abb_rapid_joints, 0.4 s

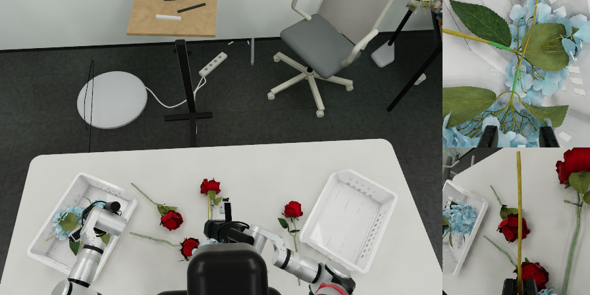R joints -36 -37 44 -120 -25 55 -21, 337 19 216, 45 58 -68, 13 -80 -59, 3. L joints -31 49 -16 -80 14 74 -63, 404 493 135, 26 52 -82, 67 51 54, 35. Camera 44 -10 1417, 46 -2 -89, -4 -100 0
T_ROB_R: MoveAbsJ [-35.9,-37.1,43.9,-119.6,-24.9,54.9,-21.4], vmax, fine, tool0;
T_ROB_R: g_MoveTo 2.8;
T_ROB_L: MoveAbsJ [-31.2,49.0,-16.2,-79.8,13.9,74.1,-62.9], vmax, fine, tool0;
T_ROB_L: g_MoveTo 35.1;

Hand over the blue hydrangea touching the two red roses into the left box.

T_ROB_R: g_MoveTo 0.0;
T_ROB_L: MoveAbsJ [-39.7,51.6,-19.5,-82.4,37.5,82.9,-73.2], vmax, fine, tool0;
T_ROB_L: g_MoveTo 36.1;
